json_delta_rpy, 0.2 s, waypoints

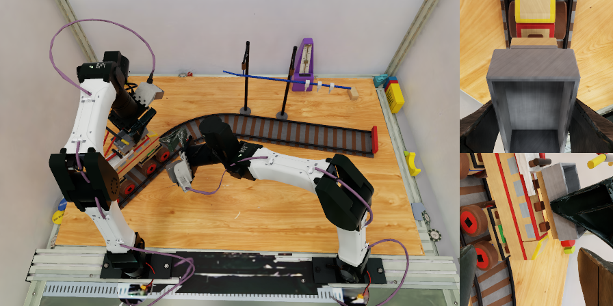R 261 211 208, -1 96 -26, 51 23 83, 80. L 339 326 197, 16 -10 -98, -63 -78 -2, 52. Camera -178 10 953, 51 3 -86, 2 -100 -2

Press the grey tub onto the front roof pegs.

{"right": {"position": {"x": 0.1, "y": 0.0, "z": 0.2}}, "left": {"position": {"x": 1.7, "y": 0.7, "z": -15.6}, "rotation": {"roll": 0.0, "pitch": 3.0, "yaw": 0.0}, "grip": 0.45}}
